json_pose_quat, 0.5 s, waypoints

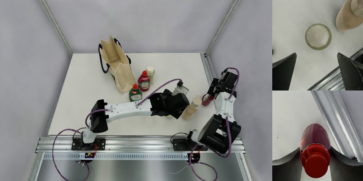R 289 -469 134, 60 -32 -73, -46 -89 1, 46. L 174 -179 180, 57 -44 -70, -63 -78 -3, 84. Camera -179 4 938, 52 2 -86, 1 -100 -1
{"right": {"position": [0.289, -0.469, 0.134], "rotation": [0.091, 0.904, -0.216, 0.356], "gripper": 0.046}, "left": {"position": [0.174, -0.179, 0.180], "rotation": [0.118, 0.865, -0.314, 0.372], "gripper": 0.084}}

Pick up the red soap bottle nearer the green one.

{"right": {"position": [0.302, -0.469, 0.183], "rotation": [0.096, 0.890, -0.206, 0.395], "gripper": 0.000}, "left": {"position": [0.174, -0.180, 0.178], "rotation": [0.116, 0.866, -0.315, 0.372], "gripper": 0.085}}
